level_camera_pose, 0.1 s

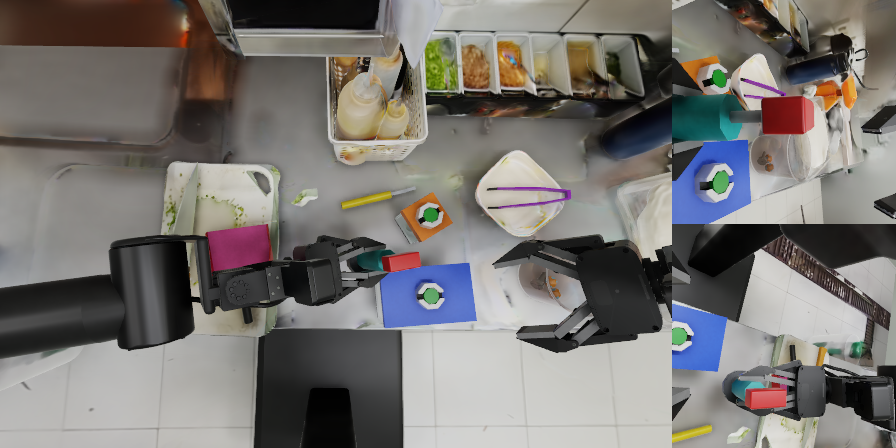R 209 390 -32, -69 71 -18, -25 0 97, 75. L 67 506 15, 90 40 17, 15 10 -98, 30. Camera 707, 1 99 14, 100 -1 0
R552597242431571482475500597075 L517626254590540517515510402030

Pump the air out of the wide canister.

R552597242431570482475500597075 L519625253592535518516508402019
